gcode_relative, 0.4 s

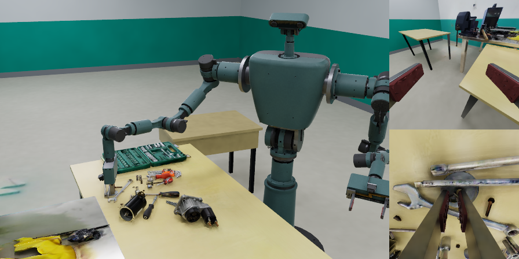R 592 -588 19, -1 1 -100, -82 -57 0, 10. L 515 417 180, 96 -1 -26, -1 -100 0, 86. Base. Camera 1751 480 862, -82 -46 -34, -49 87 0

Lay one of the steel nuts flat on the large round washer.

T1 G91 G1 X3.0 Y-1.0 Z-2.1 A-0.2 B-0.6 C0.3 S25.0
